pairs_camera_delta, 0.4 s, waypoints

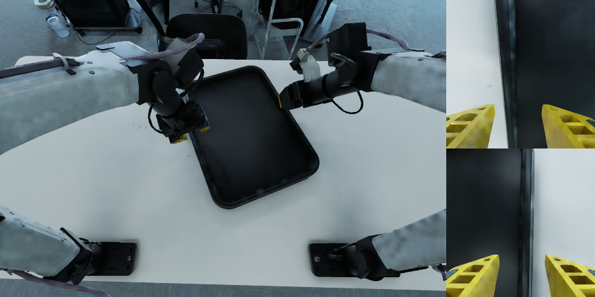R 193 -142 562, -38 0 92, 89 -26 37, 45. L -81 -43 513, 20 32 93, 91 -40 -6, 45. Camera 548, 0 -39 -92

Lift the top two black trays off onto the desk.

R: position x=+1 y=+22 z=+21 rotation rx=-2.3 ry=+1.6 rz=+1.0 grip=-1 | L: position x=-3 y=+18 z=+20 rotation rx=-1.9 ry=-1.4 rz=+0.6 grip=-1
